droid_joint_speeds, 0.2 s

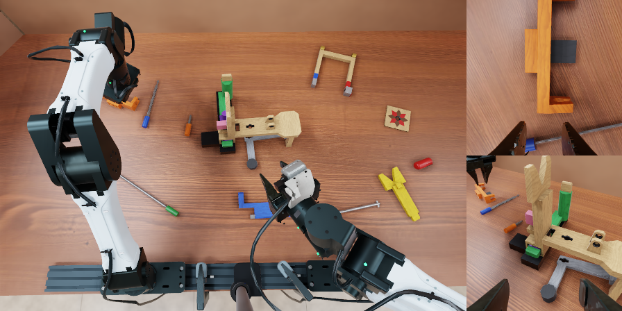R joints 54 40 18 1 22 8, 219 -58 189, 82 47 -34, 50 -87 0, 51. L joints 5 132 115 -66 -12 -59, 474 329 83, 10 21 -97, 91 -41 0, 26. Camera 62 30 787, 31 0 -95, -1 -100 0

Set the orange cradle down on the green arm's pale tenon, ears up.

[0.00, 0.00, 0.00, 0.00, 0.00, 0.00, 0.45, 0.00, -0.01, -0.02, 0.02, -0.02, 0.01, 0.73]
